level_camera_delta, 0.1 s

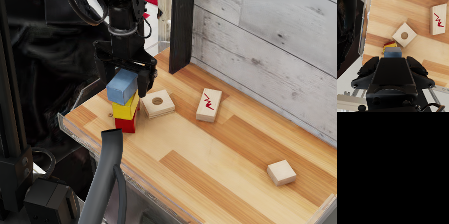R -62 520 573, 0 100 -1, 89 0 -45, 55. Camera 598, 0 72 70, 100 0 0

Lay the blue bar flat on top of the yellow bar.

R500479499500500500501
